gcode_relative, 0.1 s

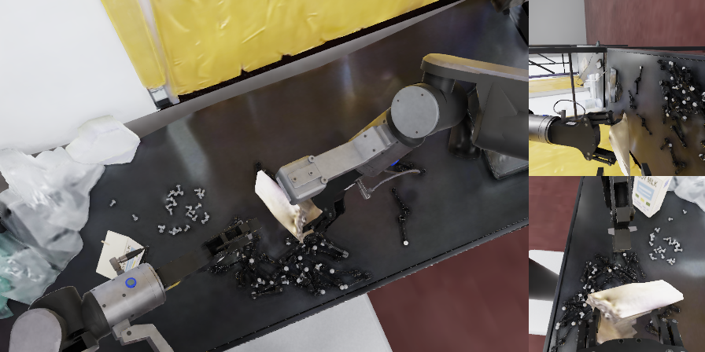R 316 -75 142, -6 60 -80, 100 9 0, 60. L 300 12 172, 17 -93 -34, -3 34 -94, 47. Camera 170 34 965, 24 -10 -97, -37 -93 0

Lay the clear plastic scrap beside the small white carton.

T1 G91 G1 X0.0 Y0.0 Z0.0 A0.0 B0.0 C0.0 S19.5
T2 G91 G1 X2.1 Y-11.0 Z-4.7 A0.0 B0.0 C0.0 S45.8
